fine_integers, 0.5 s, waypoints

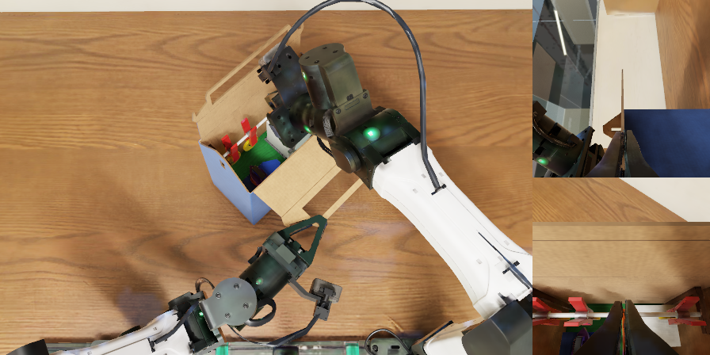R 400 25 245, 54 53 -65, 69 -72 0, 3. L 205 -44 217, 70 -71 0, 0 0 -100, 3. Camera 53 36 883, 32 0 -95, 0 -100 0
39988,2526,24462,-24151,-9734,-11045,339,20490,-4383,21741,-7178,17642,-17605,258

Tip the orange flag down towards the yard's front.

37326,-89,20695,-26400,-10543,-7326,284,20489,-4397,21778,-7274,17621,-17649,0
